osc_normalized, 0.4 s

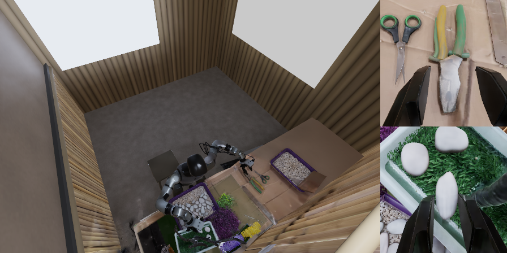R 344 -100 139, 54 34 -77, 62 -78 9, 21. L 121 447 73, 78 20 -60, 26 -97 2, 46. Camera 456 -201 1433, -55 22 -80, 38 93 0

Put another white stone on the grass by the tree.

[0.005, 0.004, -0.053, -0.006, 0.017, -0.017, 0.76, 0.000, 0.000, 0.000, 0.000, 0.000, 0.000, -0.12]
